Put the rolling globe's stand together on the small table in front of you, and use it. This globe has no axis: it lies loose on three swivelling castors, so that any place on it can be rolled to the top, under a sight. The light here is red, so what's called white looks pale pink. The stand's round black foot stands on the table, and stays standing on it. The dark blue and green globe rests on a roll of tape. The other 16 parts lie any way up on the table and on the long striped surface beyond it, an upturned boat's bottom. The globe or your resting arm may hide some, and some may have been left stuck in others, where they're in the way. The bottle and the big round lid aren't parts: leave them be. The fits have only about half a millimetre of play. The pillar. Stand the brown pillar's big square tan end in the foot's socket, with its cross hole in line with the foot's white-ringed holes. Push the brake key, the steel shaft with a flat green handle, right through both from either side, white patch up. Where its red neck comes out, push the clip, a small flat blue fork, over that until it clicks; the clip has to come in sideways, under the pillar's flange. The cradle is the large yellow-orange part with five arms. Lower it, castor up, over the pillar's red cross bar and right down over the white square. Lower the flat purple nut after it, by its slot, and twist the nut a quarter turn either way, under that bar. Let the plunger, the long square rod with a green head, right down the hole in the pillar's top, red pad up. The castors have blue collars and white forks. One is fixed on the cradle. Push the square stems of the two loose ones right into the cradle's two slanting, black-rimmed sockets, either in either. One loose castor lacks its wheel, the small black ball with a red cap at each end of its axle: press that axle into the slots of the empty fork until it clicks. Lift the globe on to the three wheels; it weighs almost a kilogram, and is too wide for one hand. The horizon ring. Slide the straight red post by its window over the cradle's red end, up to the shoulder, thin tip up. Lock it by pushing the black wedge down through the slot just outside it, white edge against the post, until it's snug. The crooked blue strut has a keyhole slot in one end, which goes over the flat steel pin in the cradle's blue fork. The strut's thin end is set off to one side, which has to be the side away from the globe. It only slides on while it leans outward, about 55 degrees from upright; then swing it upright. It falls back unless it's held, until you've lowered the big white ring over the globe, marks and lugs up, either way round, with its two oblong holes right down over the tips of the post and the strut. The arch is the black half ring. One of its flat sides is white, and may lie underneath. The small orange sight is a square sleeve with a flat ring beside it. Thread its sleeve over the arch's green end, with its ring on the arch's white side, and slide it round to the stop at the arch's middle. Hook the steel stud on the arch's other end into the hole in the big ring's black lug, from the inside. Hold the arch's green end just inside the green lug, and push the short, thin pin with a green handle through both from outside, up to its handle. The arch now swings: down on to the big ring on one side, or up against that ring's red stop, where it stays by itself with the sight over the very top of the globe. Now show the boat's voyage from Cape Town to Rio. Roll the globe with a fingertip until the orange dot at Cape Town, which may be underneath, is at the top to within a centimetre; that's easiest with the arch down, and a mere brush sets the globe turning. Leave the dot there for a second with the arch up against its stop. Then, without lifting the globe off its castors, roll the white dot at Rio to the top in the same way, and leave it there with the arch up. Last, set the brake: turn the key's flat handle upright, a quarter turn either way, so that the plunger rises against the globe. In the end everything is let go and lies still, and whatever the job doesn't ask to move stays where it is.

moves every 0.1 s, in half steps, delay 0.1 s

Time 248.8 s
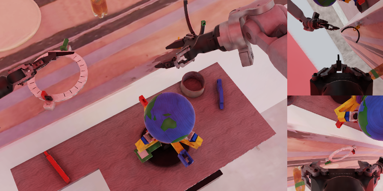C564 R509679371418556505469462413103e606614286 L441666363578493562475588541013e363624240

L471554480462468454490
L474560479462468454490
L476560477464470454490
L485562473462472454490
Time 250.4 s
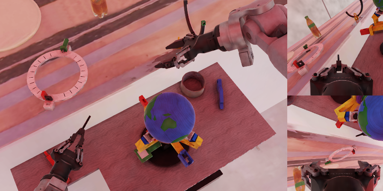C564 R509679371418556505469462413103e606614286 L454716330523535591583541463013e371649211

L582556436463490458490
L564554451474492468490
L548556464480494478490
L524558480488498488490
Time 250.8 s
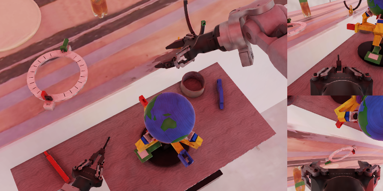C564 R509679371418556505469462413103e606614286 L470730317528550582594504465013e380661202

L510552492497500495490
L500534498e514516491
L501514496e510508492
hold
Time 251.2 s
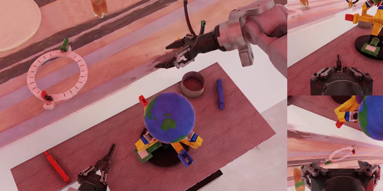C564 R509679371418556505469462413103e606614286 L472738315530552580594500466013e383665200

hold
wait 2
L502504500
L502508500
L502512500
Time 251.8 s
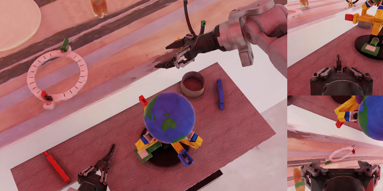C564 R509679371418556505469462413103e606614286 L472738315530552580594500465013e384665200

L502512500
L502512500
L502512500
L504512501
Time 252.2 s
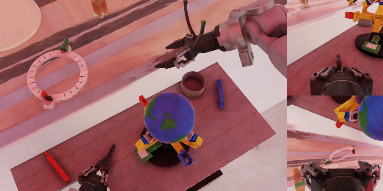C564 R509679371418556505469462413103e606614286 L472740315530552580594500465013e384666200

L502514500
L500516498
L500500500500500500490
L500500500
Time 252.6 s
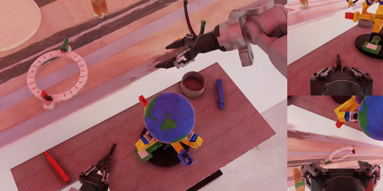C564 R509679371418556505469462413103e606614286 L473741316530550581594500465013e385667200

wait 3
L500502500500500500515
L500502500500500500515
L500502500500500500513
hold
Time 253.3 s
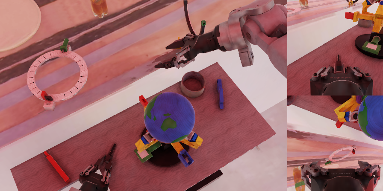C564 R509679371418556505469462413103e606614286 L473741316530551581594500465025e385667200

hold
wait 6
L492486478
L484472456
L482466456500510502500
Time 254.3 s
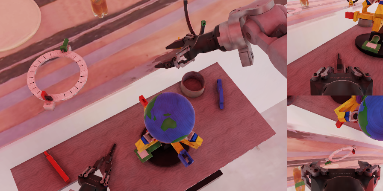C564 R509679371418556505469462413103e606614286 L471740313530551581594500466027e383664200

L480464466499516504500
L476470485500528508500
L479478492498536510500
L466478506499546514506
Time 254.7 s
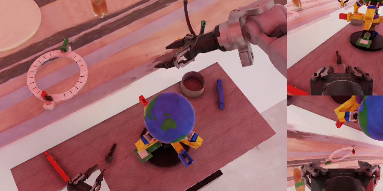C564 R509679371418556505469462413103e606614286 L467735307539553575588503452027e373647205

L465478503497554516506
L460480508498560520505e470388572
L456486506498560520500e490434518
L447490508498558520500
